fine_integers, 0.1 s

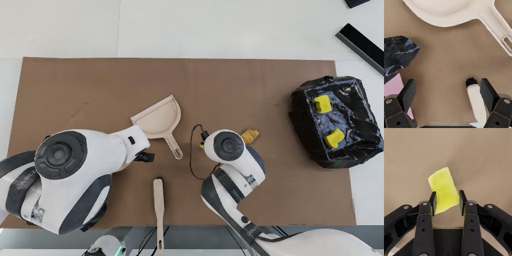R 491 -86 57, 2 -1 -100, -85 -53 -1, 38. L 466 193 184, -1 1 -100, -20 -98 0, 85. Camera 474 6 761, 14 -2 -99, 0 -100 2
49148,-8561,5672,-27452,15237,-274,3822,46614,19256,18389,-31212,3153,189,8530

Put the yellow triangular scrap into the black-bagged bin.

49451,-16943,10793,-26376,16990,-65,20,43983,11849,16521,-31216,2919,59,8515
